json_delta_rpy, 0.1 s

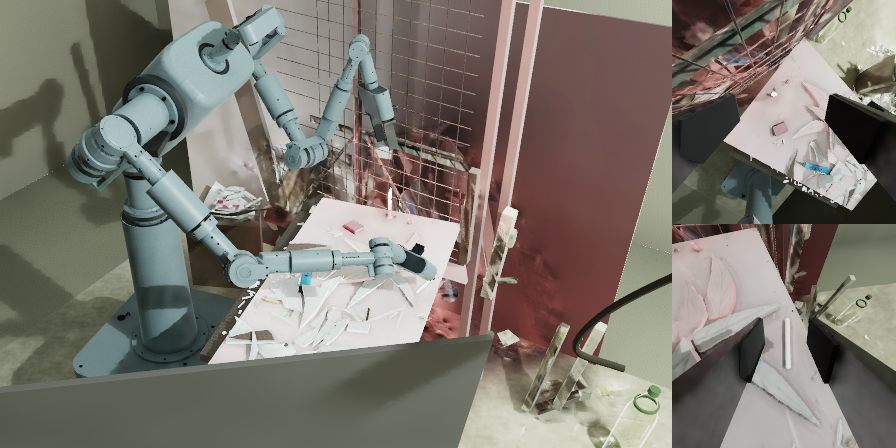R 617 81 60, 24 67 -71, 94 -34 0, 45. L 410 395 275, 29 0 -96, 62 -76 19, 88. Camera 922 -1475 1290, -28 78 -56, 94 34 0

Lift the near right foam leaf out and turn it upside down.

{"right": {"position": {"x": -3.6, "y": 1.7, "z": 1.1}, "rotation": {"roll": -0.8, "pitch": -0.5, "yaw": 1.4}}}
